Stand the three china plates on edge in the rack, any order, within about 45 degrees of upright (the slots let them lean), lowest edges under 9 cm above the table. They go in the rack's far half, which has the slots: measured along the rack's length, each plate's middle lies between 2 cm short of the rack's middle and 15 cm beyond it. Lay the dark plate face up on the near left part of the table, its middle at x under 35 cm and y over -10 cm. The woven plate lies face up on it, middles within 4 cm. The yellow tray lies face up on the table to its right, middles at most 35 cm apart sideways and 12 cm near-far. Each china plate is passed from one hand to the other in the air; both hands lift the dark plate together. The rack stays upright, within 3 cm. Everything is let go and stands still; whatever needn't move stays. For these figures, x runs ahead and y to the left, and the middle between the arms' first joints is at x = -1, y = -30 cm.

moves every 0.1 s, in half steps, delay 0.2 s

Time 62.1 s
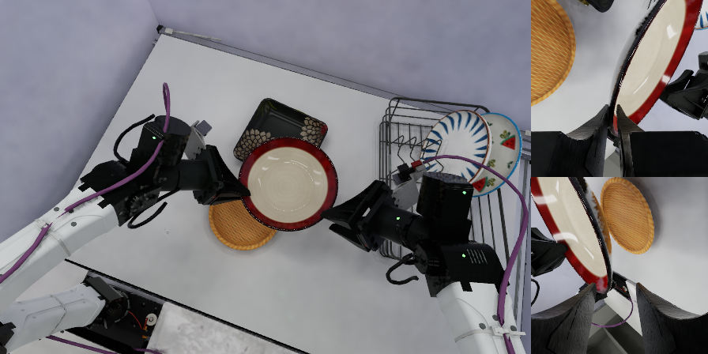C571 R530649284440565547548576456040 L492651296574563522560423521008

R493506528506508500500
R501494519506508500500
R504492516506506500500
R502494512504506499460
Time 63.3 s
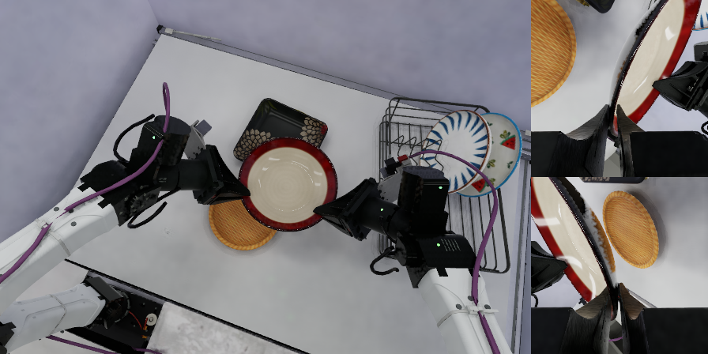C571 R527653289441564550547577457006 L492651296574563523560423521008

R498484501505496502495 L495508491
R496482501507494502495 L470498488495498504500
R496482499507492502495 L448488485495496504500
R513468506508496486495 L441494485495490504500
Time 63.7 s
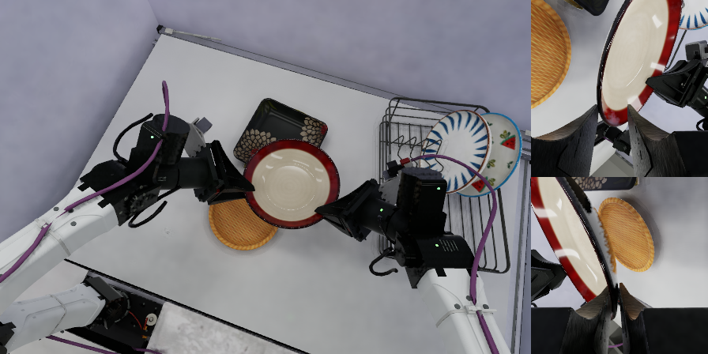C571 R528655289445566550546575452006 L492650297575561524558421519030

R532452512506498470495 L445508488496482506500
R549434516508502457495 L468552495491472512500
R558420524509502450495 L486588509486460514500
R560428518505504445495 L503600526488448513500
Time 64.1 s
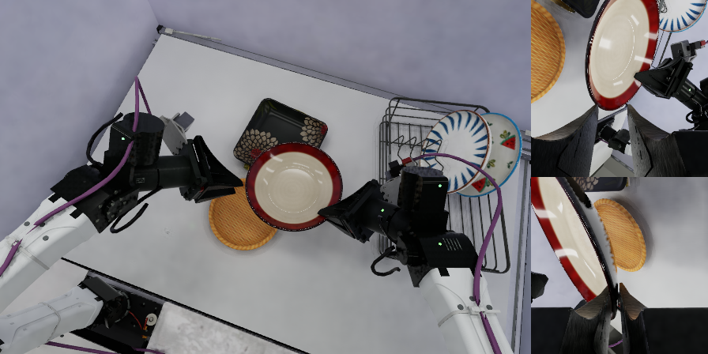C571 R532652289452572550554569452006 L486644297577556530553417520030

R563444509498504443495 L512596538491440510500
R563456504496506442495 L514588550496434508500
R565462504493506441495 L514586561498428507500
R568460505493508441495 L511592564498426507500
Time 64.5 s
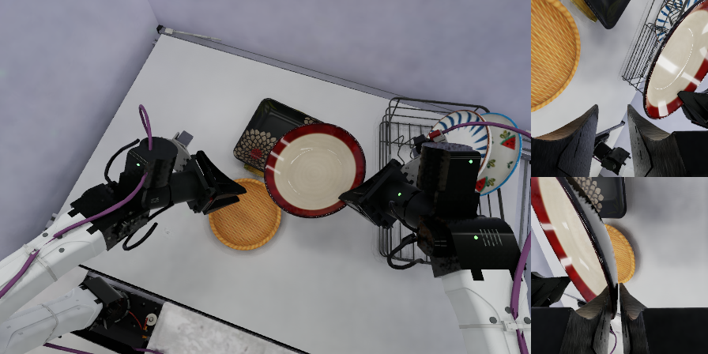C571 R539641293470578555568558455006 L488654297570560540550420532030

R571452508497508439495 L506592564499426509500
R572448510499508439495 L503588565501428508500
R574446509498510437495 L498584565503432508500
R576444509498510437495 L496580563503442508500
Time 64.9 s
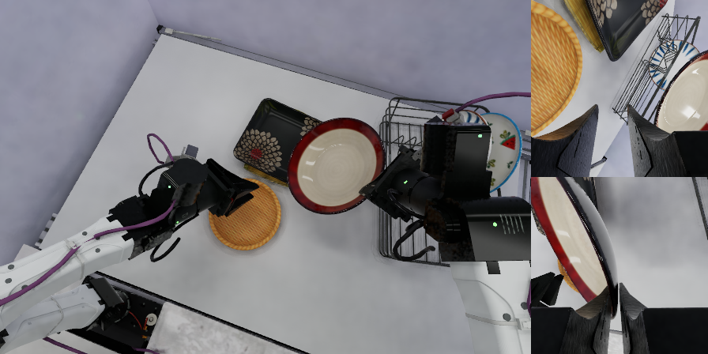C571 R549633294496584553581534452006 L494666303556560557539420546030

R576444510498512437495 L490578561503452509500
R581444506499512434495 L483558547503464509500
R585442505499514432495 L481536530503474509500
R586440507500514430495 L481518518503482509500
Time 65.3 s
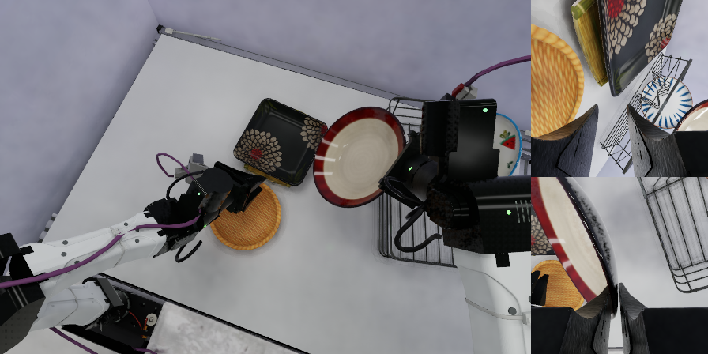C571 R557626297519583553586512451006 L496675311543560567529420553030

R588436506500514430495 L483516511504486511500
R589436510502516429495 L481522507501490515500
R591434509501516427495 L481524505501490515500
R589438516504518428495 L482524504498492513500
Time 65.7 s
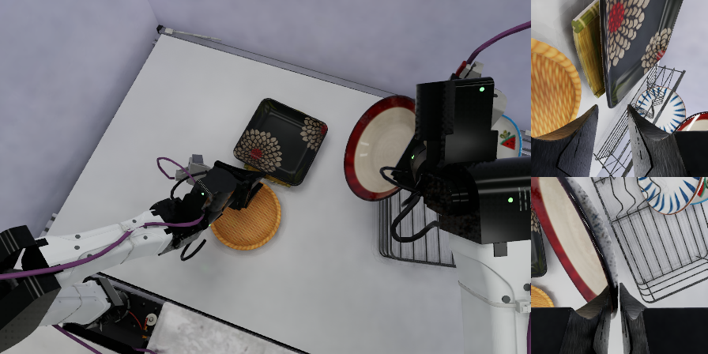C571 R565619299540575553586489450006 L496674312542558570525419553030

R587442521504518428495 L484524502498494513500
R579454535505518432495 L487522500497496510500
R574460550510518435495 L491514499498498507500
R566474557512518440495 L496506499
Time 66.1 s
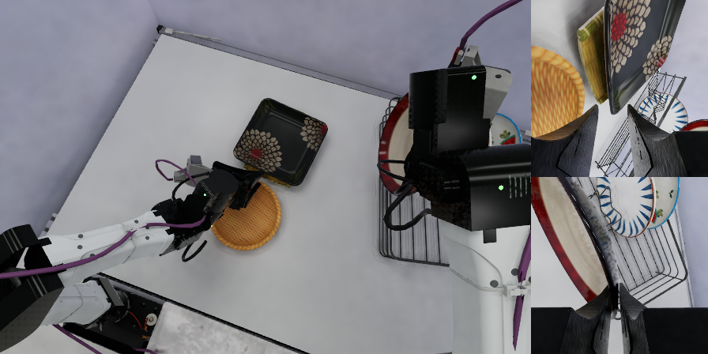C571 R573615301557565550581468450006 L495676313537559572526419553030

R558486553512518445495
R550490543512518451495
R543478531513518461495
R540468522517520466495
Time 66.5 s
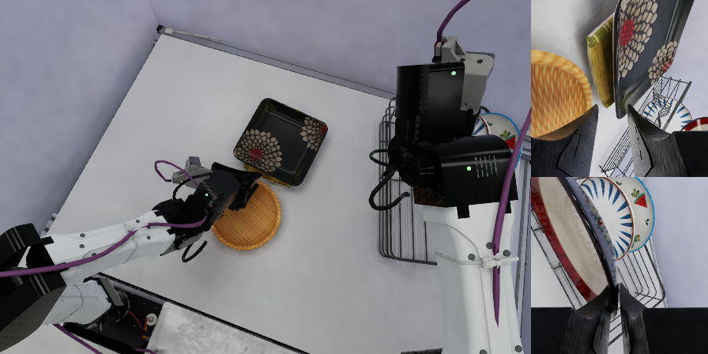C571 R579618309569552550572451451006 L494678313535561572528420554030

R539460513520520467495
R540470511516522469495
R538478505512520470495
R538466499515520471495
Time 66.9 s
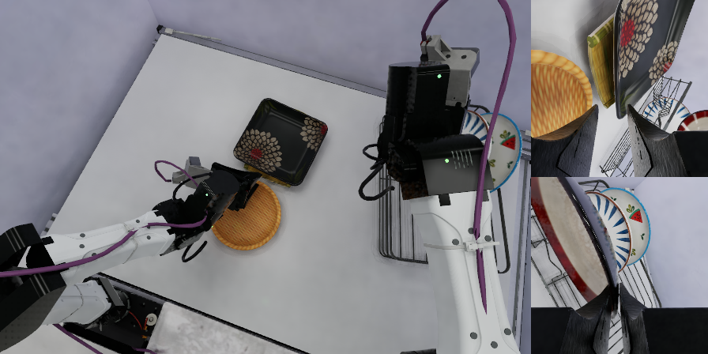C571 R581620314573545551568445451006 L494678313535561571528420554030

R539464501517522470495
R537462495516522473495
R533450490517522477495
R531448486518522480495
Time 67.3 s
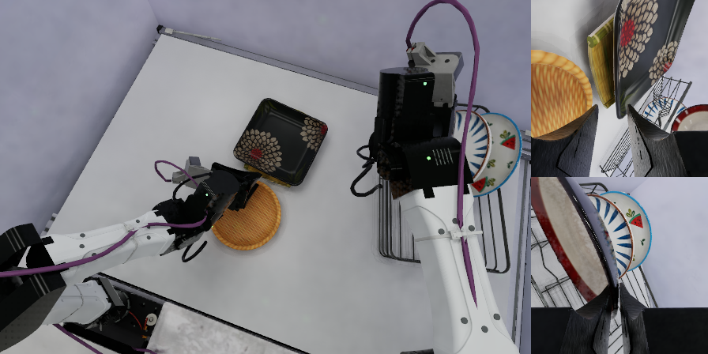C571 R582623316575541551565441452006 L494678313535561571528420554030

R528452483517520483495
R529456481513520484495
R527458480513520484495
R526454478514520486495
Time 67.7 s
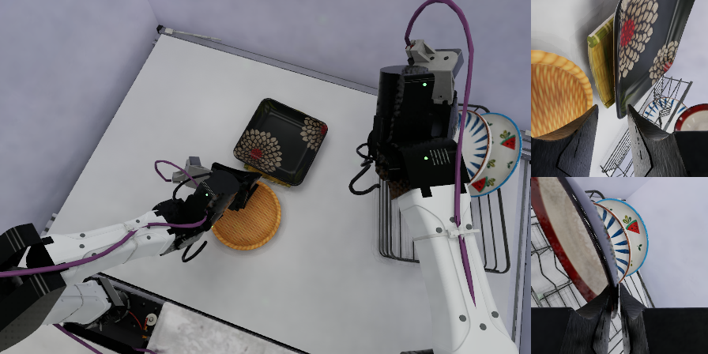C571 R583622317577538552563440450006 L494678313535561571528420554030

R524456478512520487495
R521462477510518488495
R518466479509514490495
R513472483508510493495
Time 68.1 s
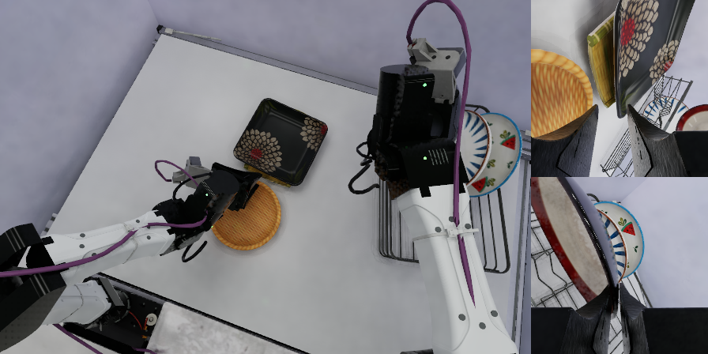C571 R584621317580534550559440447006 L494678313535561571528421554030

R510478486505508496495
R507488489
R502498495
hold
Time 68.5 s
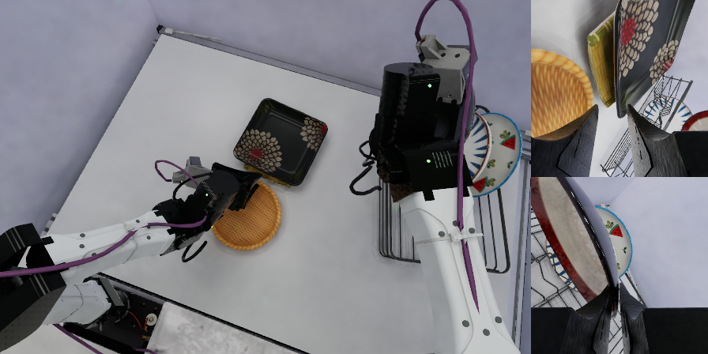C571 R586616315583529547554440441006 L494678313535561571528421554030

R499506503
R499504503
R499504503
R499504503
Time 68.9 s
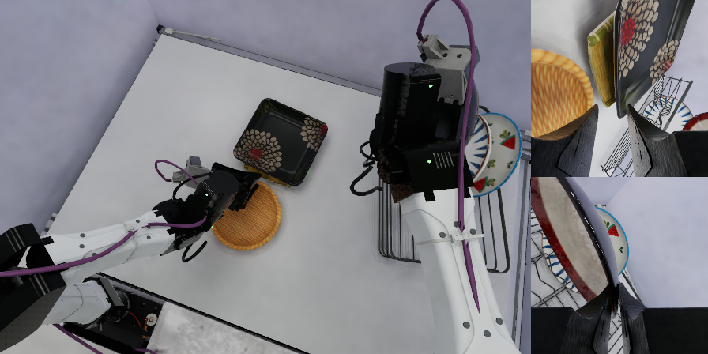C571 R586616314584529547554439441006 L494678313535561571528421554030

R498504505
R498506507
R498506505
R498506507
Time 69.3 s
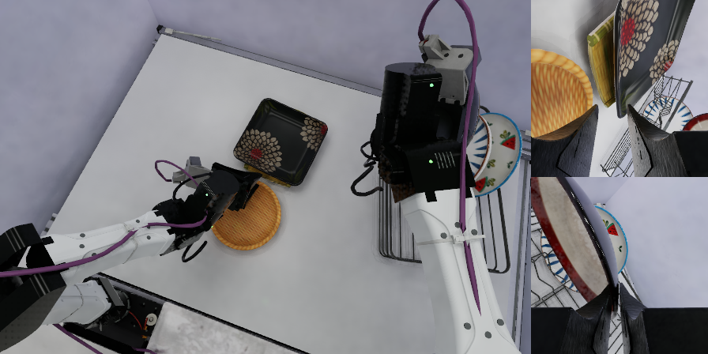C571 R586616314584529546554439441006 L494678313535561571528421554030

R498510507
R498510507
R505534507495492504495
R510560509492488507495
R510584509490488508495
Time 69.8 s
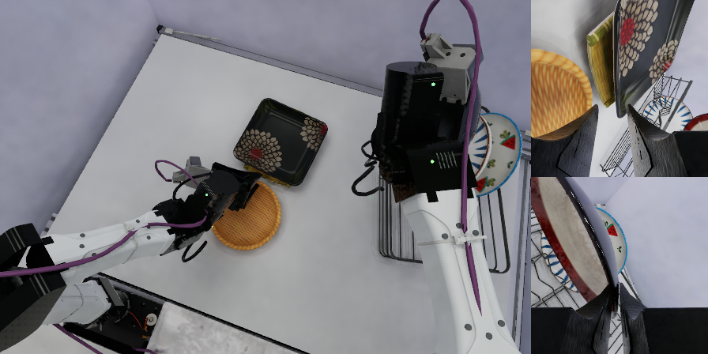C571 R586616314584529547554440441006 L494678313535561571528420554030

R508590504489488506495
R499548503498490505495
R494510502507492502495
R494478502511494502495
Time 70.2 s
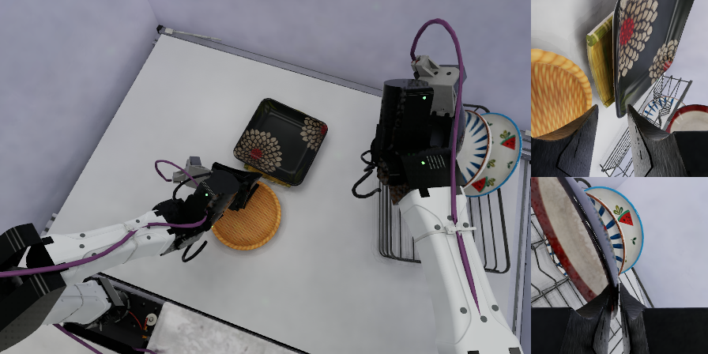C571 R589631315581536545557437448006 L494677313536560571528420554030

R496472499513494500495
R496478495506496500495
R497480492506496500495
R495506493
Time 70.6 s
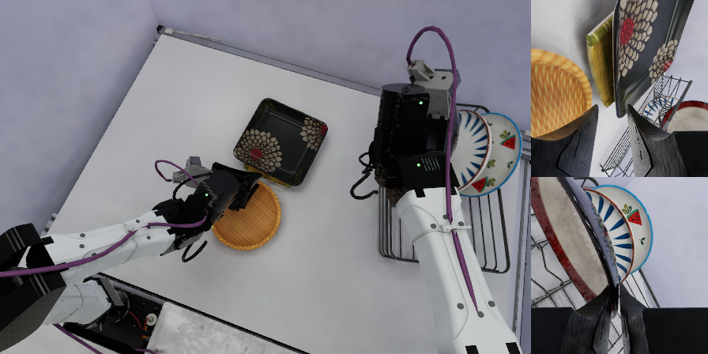C571 R588632316580536547559439447006 L494677313536560571528420554030

R492536495
R485562501
R481576507
R478576510
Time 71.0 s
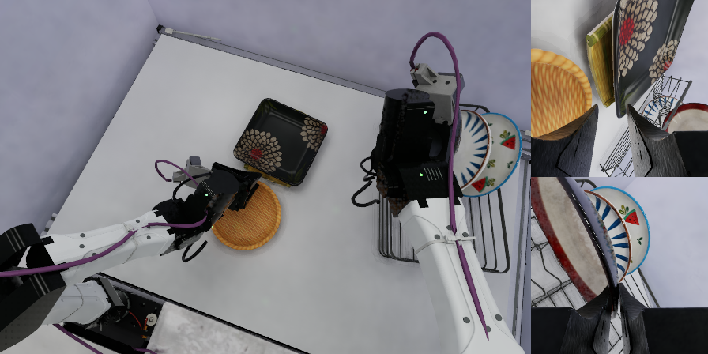C571 R588632314580535549559440446006 L494677313536560571528420554030

R475572513
R483574511502500506495
R489576510502500510495
R497572510502502512495
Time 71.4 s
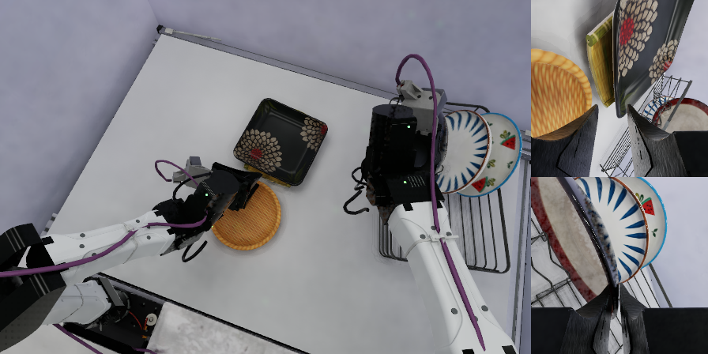C571 R586642313579535550560440447006 L494677313536560571528420554030

R500570511501500515495
R497560510500500513495
R499552509499500509495
R500544506498502505495
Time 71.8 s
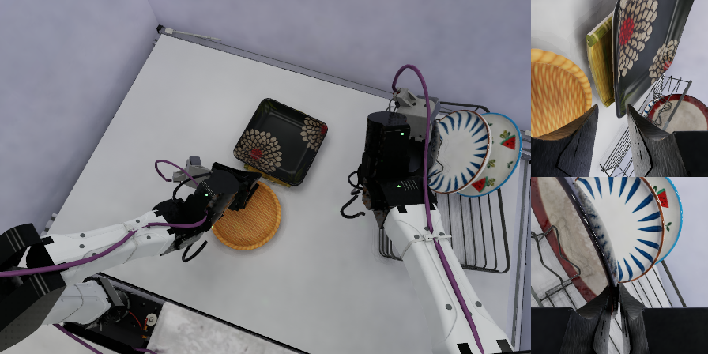C571 R585647314577538551563444446006 L494677313536560571528420554030

R500540506
R498538507495502504524
R498538507495502504524
R498538505495502504521
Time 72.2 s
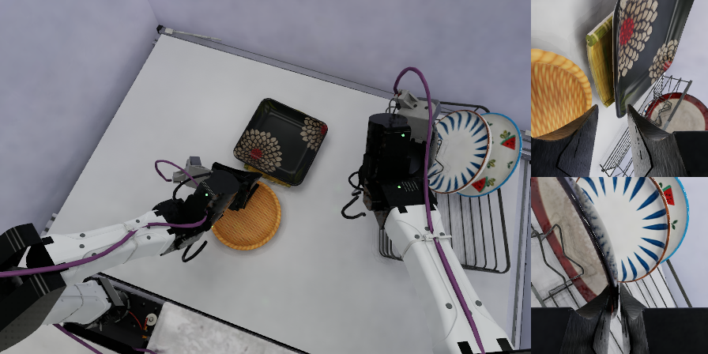C571 R586647314577538552564445445007 L494677313536560571528420554030

R499542498487500500500
R478530480483500500500
R456512467485498499500
R440498458489496506500
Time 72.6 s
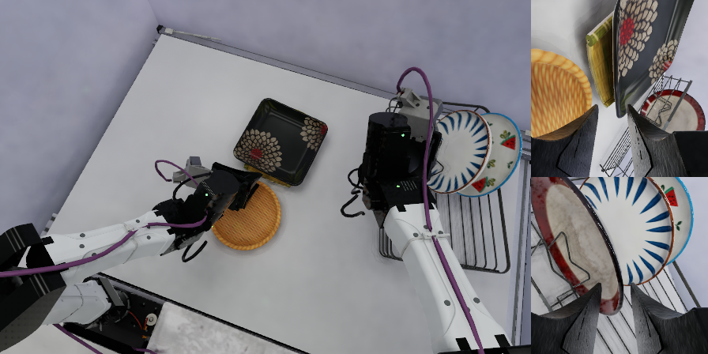C571 R585649315577538552564449443029 L494677313536560571528420554030

R428488456493494511500
R430490460496492525500
R438492463500490534500
R441498473504488545500
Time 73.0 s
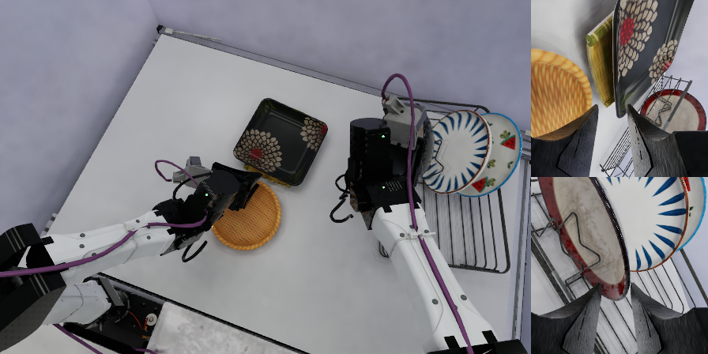C571 R577652312575542551566449445029 L494677313536560571528420554030

R439504480507486553500
R434512484506482557500
R431518485505480560500
R432524482503480561500
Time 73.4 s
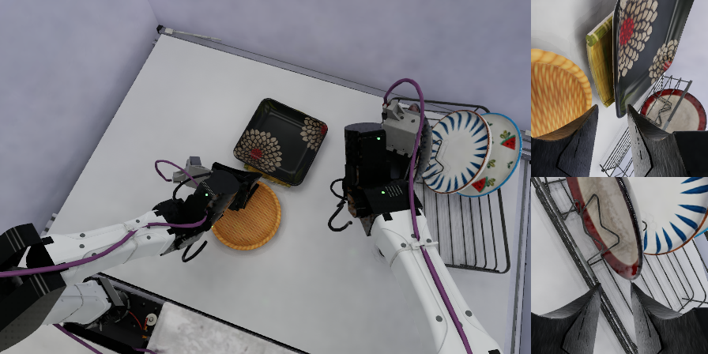C571 R572653311566552555575464445029 L494677313536560571528420554030

R432534478500480559500
R436538477500480559500
R432536478503480561500
R428528484507480561500
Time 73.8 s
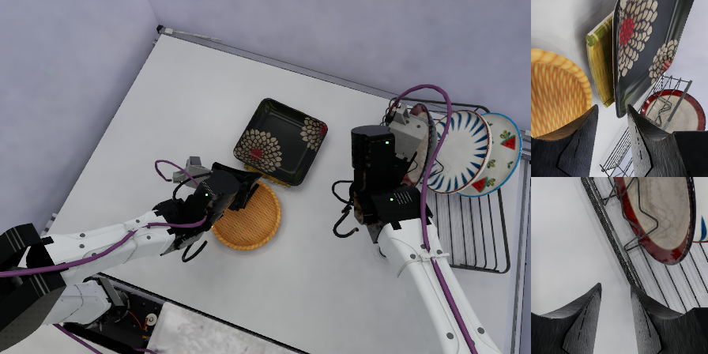C571 R563656311547563561585487448029 L494677313536560571528420554030

R426520489510480562500
R425514493513478564500
R425512493513478564500
R425512493513478564500
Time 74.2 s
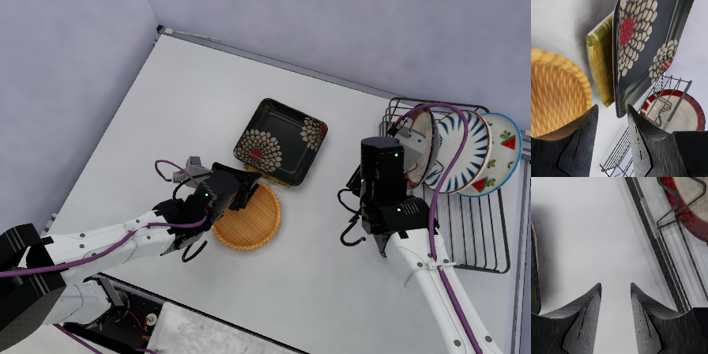C571 R555663309523572565587514453029 L494677313536560571528420554030

R423510494515478563500
R420510495516478562500
R420510495516478562500
R422508497518478561500
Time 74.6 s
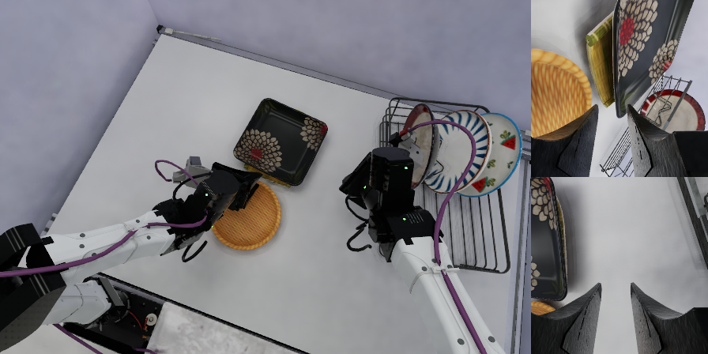C571 R548670309500573568581539457029 L494677313536560571528420554030

R425506498518478561500
R439502497515480548500
R442506500513482540500
R447512500511482534500
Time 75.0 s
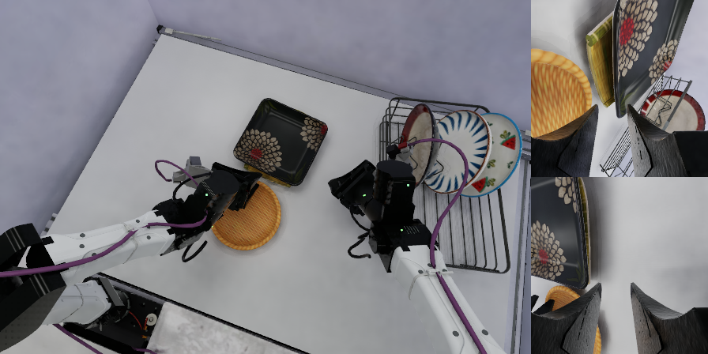C571 R541672309482567572571559463029 L494677313536560571528420554030

R452522496507482531500
R462522488503484525500
R467518491501486519500
R472512493501488515500
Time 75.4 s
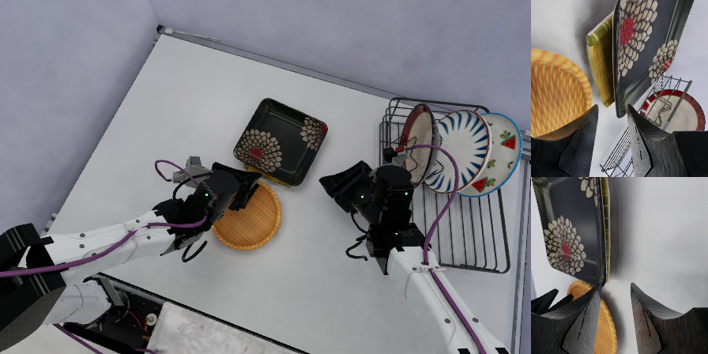C571 R536674311470559575563571469029 L494677313536560571528420554030

R473514495502488512500
R472520493500488511500
R472522493499486509500
R471520491499486509500
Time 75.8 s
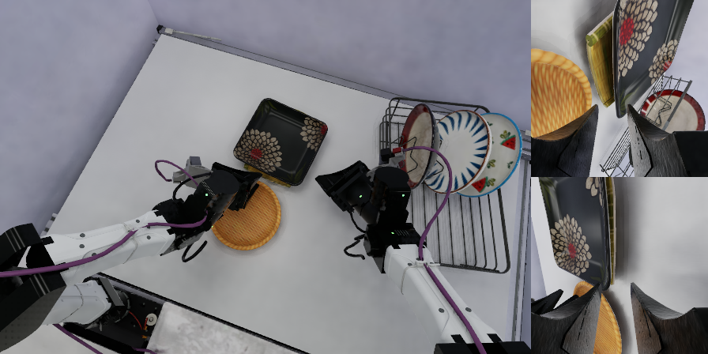C571 R535675312467555576559576471029 L494677313536560571528420554030

R474516488498486507500
R476508487498488505500
R480504486499488504500
R480504486499488504500
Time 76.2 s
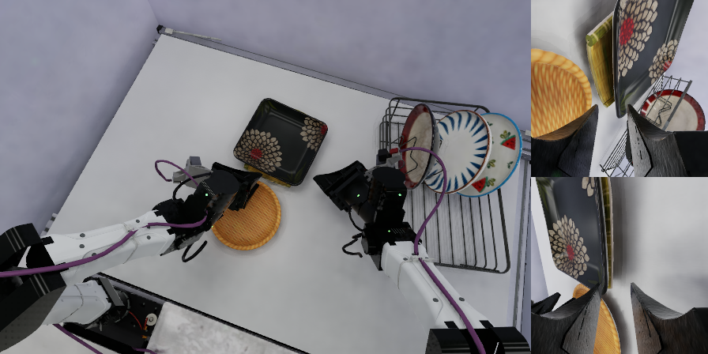C571 R534677313465555576557577471029 L494677313536560571528420554030

R482504485499488504500
R481506483499488503500
R484508485497490503500
R489508487496492501500
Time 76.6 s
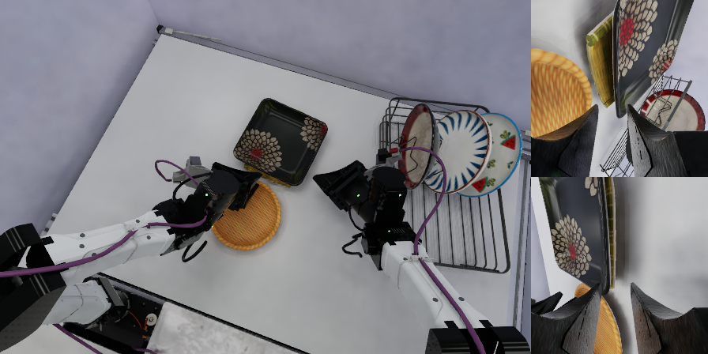C571 R533677313463554576556578472029 L494677313536560571528420554030

R491510488497494499500
R495510491
R497510492
R499506496
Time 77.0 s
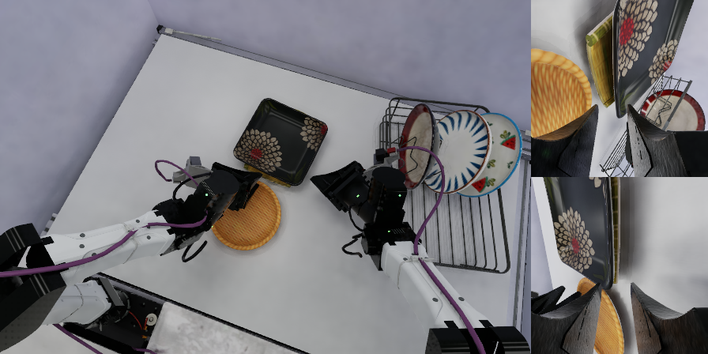C571 R532677312460553575556579473029 L494677313536560571528420554030

R499504498
hold
hold
hold
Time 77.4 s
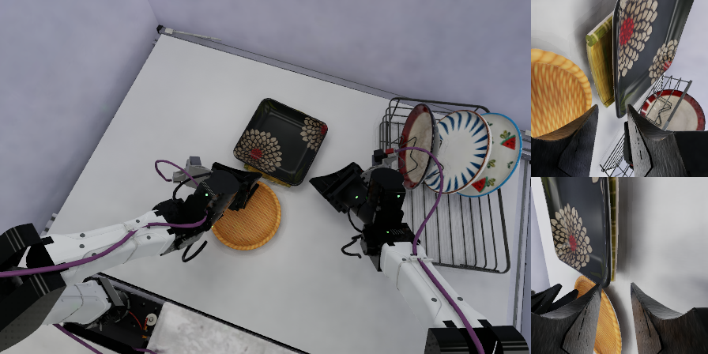C571 R531677312460554574557578474029 L494677313536560571528420554030

R486510514500500500500 L504512516
R472516529504500499500 L508522533504500499500
R475512530 L510522533
R485490533509502501500 L508524523
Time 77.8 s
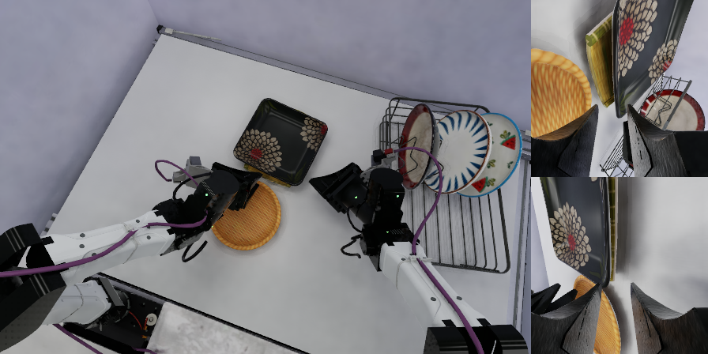C571 R529680311459556572557577473029 L495677314536560572527420553030

R501462538515504501500 L507514506
R507450542518506502500 L509504501
R508452540516506503500 L506508500
R507456538516506503500 L506510498
